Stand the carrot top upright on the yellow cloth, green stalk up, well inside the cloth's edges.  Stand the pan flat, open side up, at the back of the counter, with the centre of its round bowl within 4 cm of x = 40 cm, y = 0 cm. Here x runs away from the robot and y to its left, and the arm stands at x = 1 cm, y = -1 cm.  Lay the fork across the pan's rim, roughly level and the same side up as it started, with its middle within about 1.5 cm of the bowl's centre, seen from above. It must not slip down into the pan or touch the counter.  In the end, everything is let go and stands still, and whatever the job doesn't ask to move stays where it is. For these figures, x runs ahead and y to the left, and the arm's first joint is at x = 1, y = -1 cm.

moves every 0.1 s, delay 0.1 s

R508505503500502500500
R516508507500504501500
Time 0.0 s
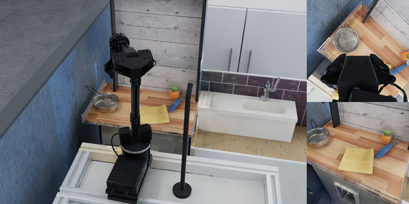C536 R469687540492595530413508452050

R524512511500508501500
R531517514500511502500
R528515512500510502500
R529513512500511501500
R531513514501513502500
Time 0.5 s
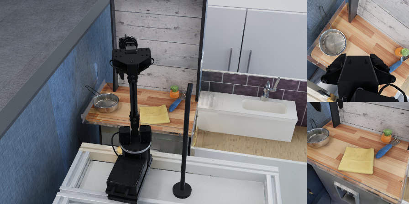C536 R479692546495594533407508463050

R533514516502514502500
R534515516502515502500
R534517515501516503500
R532516513500515503500
R532515513500515503500
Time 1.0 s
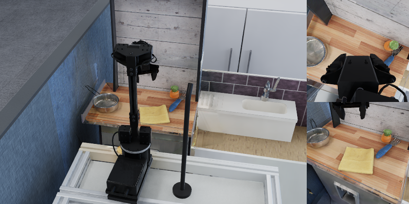C536 R494701551500594534401506484050

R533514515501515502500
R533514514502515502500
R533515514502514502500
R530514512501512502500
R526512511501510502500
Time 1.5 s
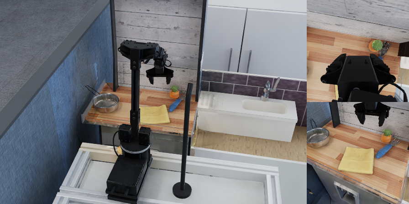C536 R508708558505593536400503506050

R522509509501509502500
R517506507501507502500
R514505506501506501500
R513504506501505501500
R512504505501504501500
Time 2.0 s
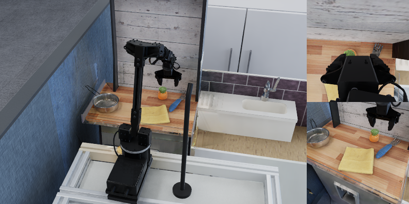C536 R516711561507593536401501516050

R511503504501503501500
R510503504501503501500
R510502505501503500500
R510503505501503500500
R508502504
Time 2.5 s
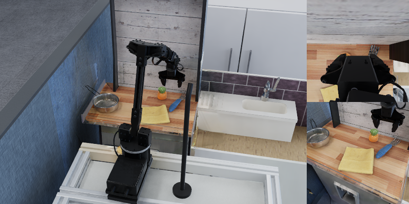C536 R519713563507593536402500520050

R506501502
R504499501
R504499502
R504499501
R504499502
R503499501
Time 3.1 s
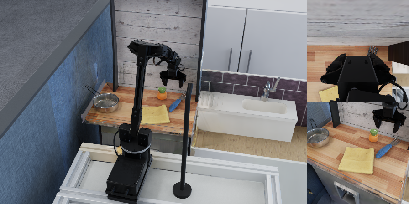C536 R520714563508593536402500521050

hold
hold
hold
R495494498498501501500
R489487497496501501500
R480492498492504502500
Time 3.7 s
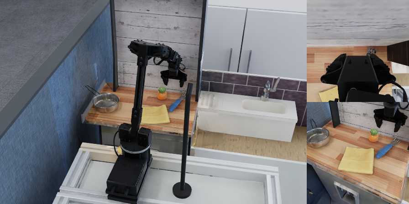C536 R521713563508593535403499524050

R473500499488507503500
R471508503488505503500
R476512504489504502500
R485514501490504502500
R491514501495502501500
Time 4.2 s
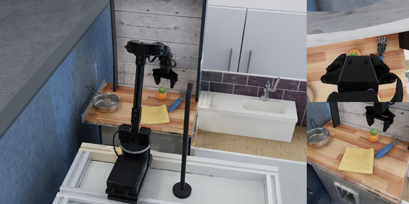C536 R512715563505598518407498537050

R495513502
R497511502
R497510502498500499500
R498507502
R498507501
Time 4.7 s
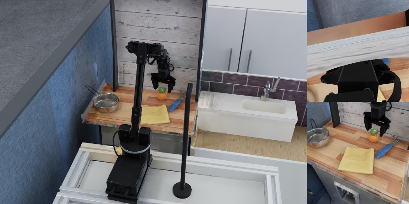C536 R510720563504599513408499539050

R499507501
R499508501
R499506500
R499503500499499499460
R499501500499499499460
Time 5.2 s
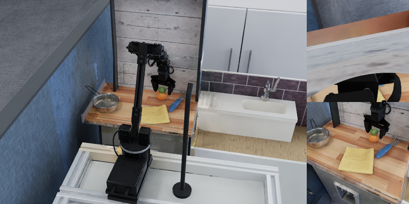C536 R510723564504599513408499539043

R499500500500499499463
R498501499500499499469
R499500500500499499469
R499500500500499499469
hold
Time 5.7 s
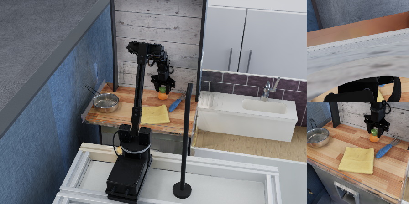C536 R511723564505599513408500539031

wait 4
R499490499
R499480498
R496477486
R493477474
R493483478
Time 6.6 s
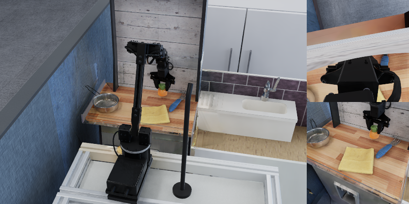C536 R510717562506599515408500538031

R493491475
R492495468
R491496464
R490497466
R491499469
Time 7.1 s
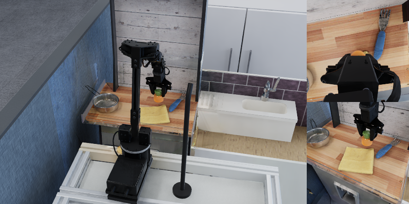C536 R506715547505599513408500539031

R493500474
R496498486
R497502489
R497505489
R497506488
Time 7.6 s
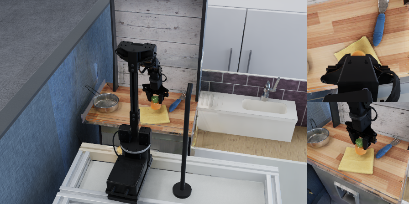C536 R503716537506599513408500539031

R497504490
R498502494
R499503497
R500505498
R500506498499500500490
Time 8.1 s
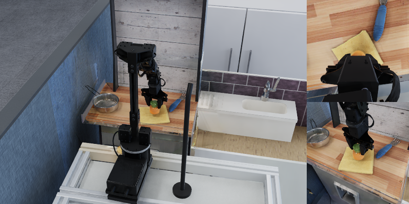C536 R502718535506599514408500539031

R500508498
R500507498
R499505497
R499502498
hold
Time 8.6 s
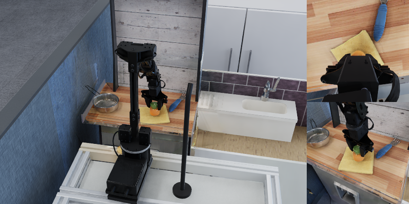C536 R502720534506599515408500539031

hold
R500502498
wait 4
R500500500500500501514
R500499500500500501514
R500499500500500500513
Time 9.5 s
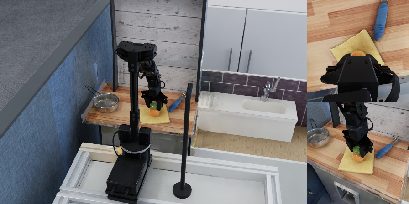C536 R502720534506599514408500539037

hold
hold
hold
R500489501
R500480502501500500500
R495470501
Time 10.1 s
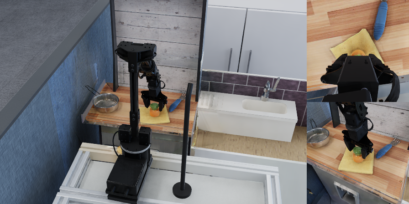C536 R502720533506599512408500539044

R491463500
R478476505501501500500
R468492510499503501500
R464502509496501501500
R464506509496500501500
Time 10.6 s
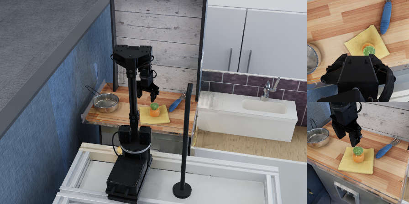C536 R493710535504599512410499543044

R464510509495501502500
R465511509495502502500
R467511508495502502500
R471510507496501501500
R476508506497501501500
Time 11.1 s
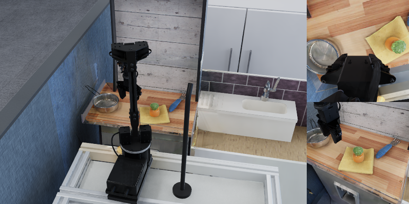C536 R477715539502600505411500546044

R480507505
R485505504498501501500
R487504503
R489503502
R490503502499501501500
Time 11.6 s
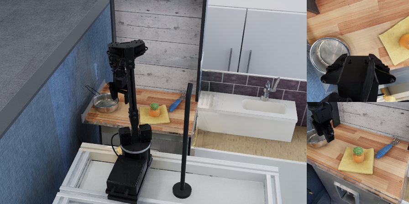C536 R470717541501600502412500547044

R490503502
R491502503
R490502502499501501500
R491502502
R495501500
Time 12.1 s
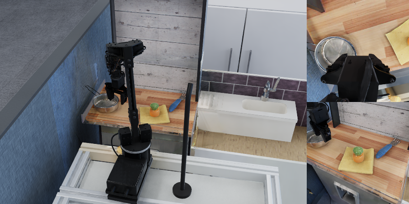C536 R466719542500600501412500548044

R497500500
R497500500
R497500500
R498500501
R498500501
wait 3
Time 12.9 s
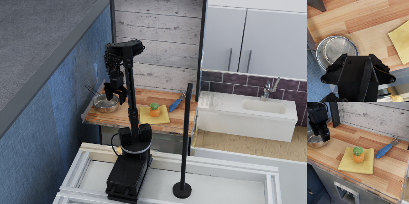C536 R465719542500600501412500548044

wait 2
R500506498
R500511498
R500513497
R501512498
R501508498
R500507499
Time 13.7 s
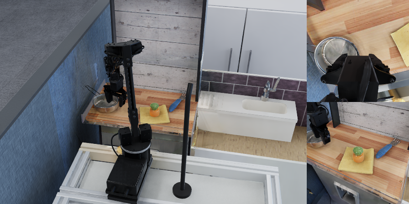C536 R465722542500600501412500548044

R500508500
R501509499
R501509499
R501507499
R501505499499500500460
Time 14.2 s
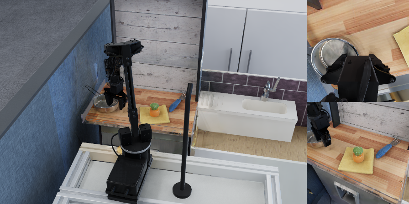C536 R465725542500600501412500548044

R501503499500500500460
R501501499500500500469
R501501500500500500489
R501501500500500500493
R501500500500500500493
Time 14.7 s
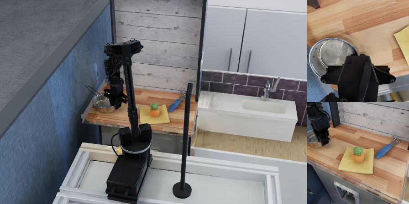C536 R465726542500600500412500548008

R501500499500500500493
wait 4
R500489502501500500493
R499477504
R509465503502498500493
R518455502503496501493
R527469501503494501493
R536487499503495500493
R539498496501496500493
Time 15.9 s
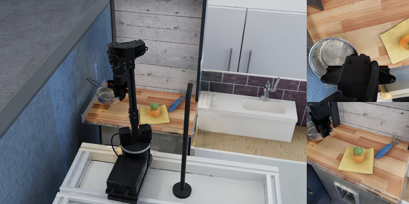C536 R473714541500600500408500540007

R527498497
R526499507502498500493
R530501513502494500493
R536504515501494500493
R527504512501497500493
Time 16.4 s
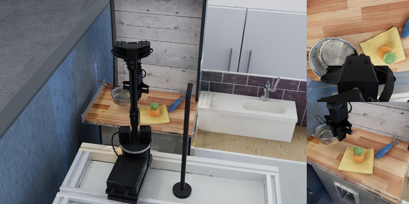C536 R488716541500600498405501531007

R526504515501497500493
R528503520501494500493
R534504522500494500493
R523502514
R522504514499498500493
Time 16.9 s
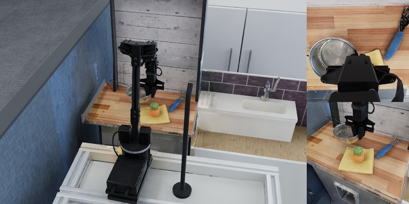C536 R499718549500600501403500523007

R524505518499496500493
R525505520500496500493
R517503512
R512505508
R511506509500498500493
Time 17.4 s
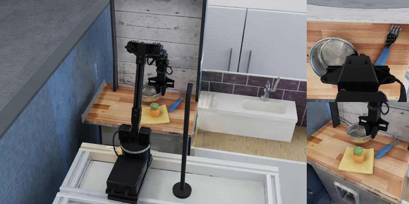C536 R508720556501600500402501518007

R512507509
R511505507
R508502505
R504503502
R502505500
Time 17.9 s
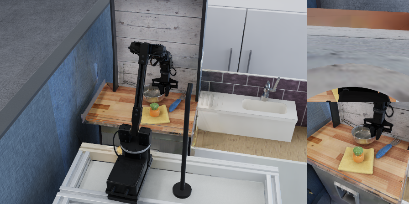C536 R512723559501600500401501517007

R502506500
R501507499
R502507500
R502504501
R502500501
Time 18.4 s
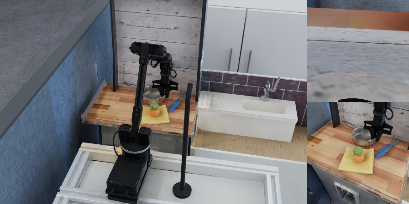C536 R512726559501600500401501516007

R502499501
R502499502
R502499502
R502499501
hold
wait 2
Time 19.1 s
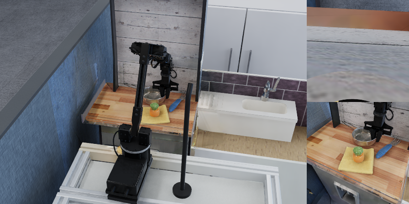C536 R512726559500600500401500516007

hold
hold
R500500500500500500521
R500499500500500500521
R500499500500500500517
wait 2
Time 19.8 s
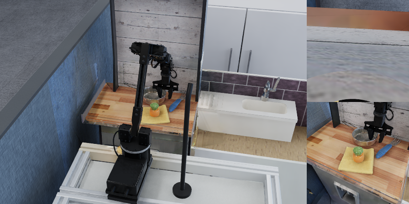C536 R512726559500600500401500516027

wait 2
R501488502
R501477503501499500500
R506474494500507500516
R511471487500514499516
R515484483500518499510
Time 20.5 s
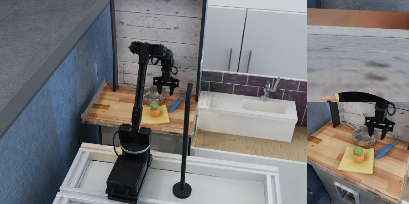C536 R513720558500600500402500520038

R516495485501515499500
R514503487500512499500
R509501492500508499500
R506501494500506499500
R505503494501505499500
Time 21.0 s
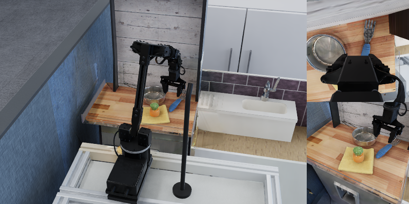C536 R519718553500600500408500540044

R506503494500505499500
R506503494500505500500
R506502495500505500500
R505503494500505499500
R505503495500505499500
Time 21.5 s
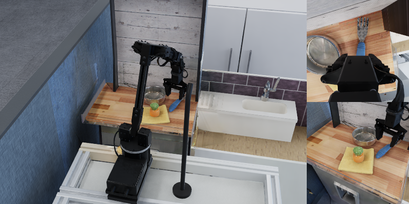C536 R522720550500600500411500547044

R503501496
R502500498
R501500499
hold
hold
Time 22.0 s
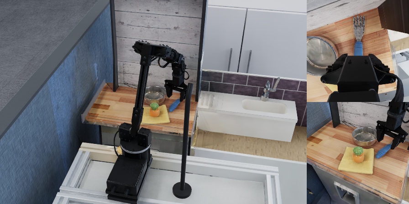C536 R522720549500600500413500549044

R500506499
R500512499499500500500
R499511498
R499511498
R499512498
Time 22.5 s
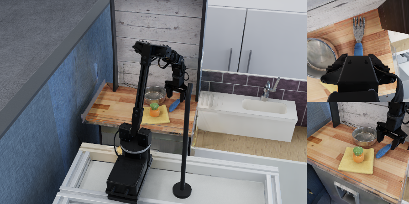C536 R523722550500600502413499550044

R499512498
R500512499
R499509499
R499509499
R499510499
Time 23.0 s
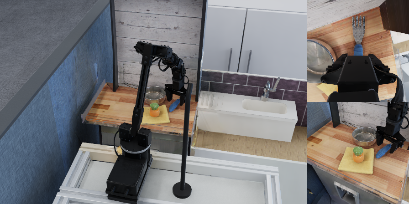C536 R523726550500600502413500550044

R499510498
R498507498498500501460
R499504499499500500460
R499503499499500500469
R499502499499500500477
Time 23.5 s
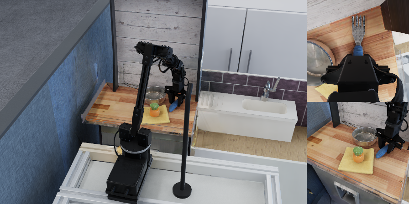C536 R523727550500600501413500550023

R499503499499500500477
R499502499499500500477
R499502499
R500502499
R500502499
hold
R501490501
R501480503501500500490
R495468504502504499490
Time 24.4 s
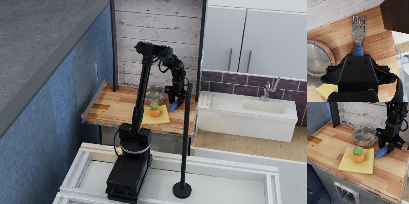C536 R523727549500600500414500550023

R488460503501509499490
R479463502502513499490
R471472499502515499490
R467481501501515499490
R467485504501515500490
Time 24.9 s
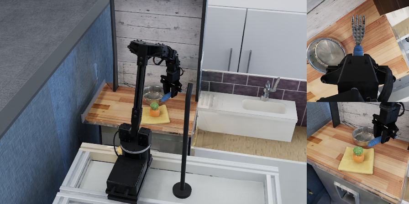C536 R516716549500600500429500571023

R469488512502515500490
R469489518502515500490
R472493522501514499490
R476497522501511499490
R481500517500508500490
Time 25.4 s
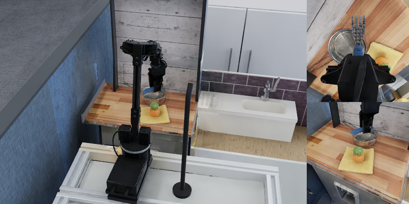C536 R501713554500600500454500589023

R488505510500505500490
R493508506
R496509504501501500490
R496507504
R497505504502501500490
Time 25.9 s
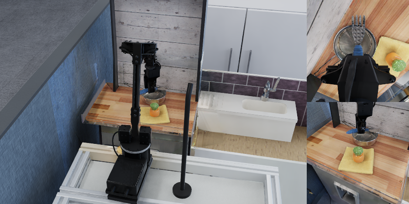C536 R497718557499600498461502592023

R497503503
R498503501
R498503501
R499504500500500500490
R499502500
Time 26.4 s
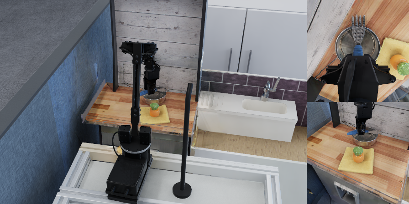C536 R497720559500600500462500592023

R498500501
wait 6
R499500500500499500516
R499499500500499500516
R499499500500500500514
R501497501
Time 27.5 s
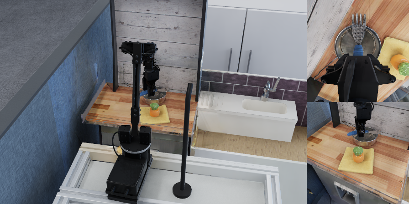C536 R496721559500600499461501592038

R501498500
R501498500
R501498500
hold
R501487502501500500500
R501475504502500500500
R499464495
R496457487501500500500
R495460483
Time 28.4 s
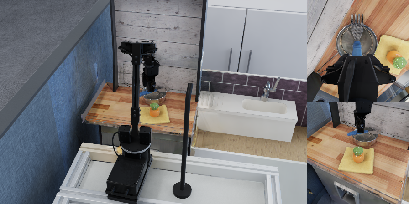C536 R496713557500600500461500592038

R496466484
R497480490
R498492496
R498499499
R498500499
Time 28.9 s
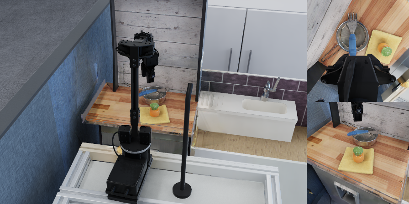C536 R495701553500600501462499592038

R498499499
R499499499
hold
hold
hold
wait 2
